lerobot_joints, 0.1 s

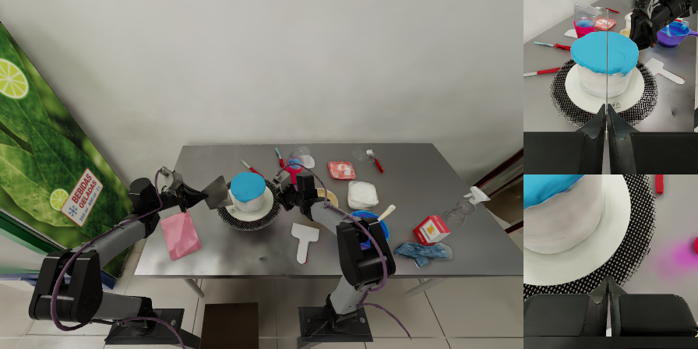R joints 13 97 58 3 -27 -22, 419 -144 117, 59 60 -53, 73 -68 5, 0. L joints -3 82 44 33 61 3, 359 140 236, 42 -90 -4, -91 -42 2, 2. Camera -115 -69 869, 67 0 -74, -1 -100 0
{"right_j1.pos": 13.3, "right_j2.pos": 96.9, "right_j3.pos": 57.7, "right_j4.pos": 2.8, "right_j5.pos": -27.0, "right_j6.pos": -22.0, "right_grip.pos": 0, "left_j1.pos": -3.3, "left_j2.pos": 82.4, "left_j3.pos": 44.3, "left_j4.pos": 32.8, "left_j5.pos": 61.2, "left_j6.pos": 3.5, "left_grip.pos": 2}

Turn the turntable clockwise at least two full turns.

{"right_j1.pos": 20.4, "right_j2.pos": 88.4, "right_j3.pos": 46.5, "right_j4.pos": 6.8, "right_j5.pos": -17.3, "right_j6.pos": -11.3, "right_grip.pos": 0, "left_j1.pos": -3.4, "left_j2.pos": 82.4, "left_j3.pos": 44.3, "left_j4.pos": 32.8, "left_j5.pos": 61.2, "left_j6.pos": 3.5, "left_grip.pos": 0}
